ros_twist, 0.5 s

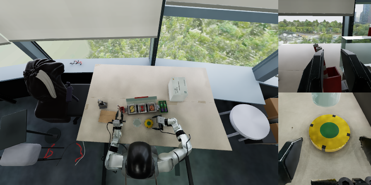R 267 -101 37, 1 85 -52, 100 -3 -2, 81. L 328 166 130, 96 -5 26, -6 -100 3, 23. Camera 62 0 1050, 43 2 -90, 3 -100 -1

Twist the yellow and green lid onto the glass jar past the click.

right_twist: {linear: {x: 0.000, y: 0.000, z: 0.000}, angular: {x: 0.00, y: 0.00, z: 0.00}}
right_gripper: {position: 0.081}
left_twist: {linear: {x: -0.064, y: -0.052, z: 0.015}, angular: {x: 0.14, y: 0.23, z: -0.43}}
left_gripper: {position: 0.082}
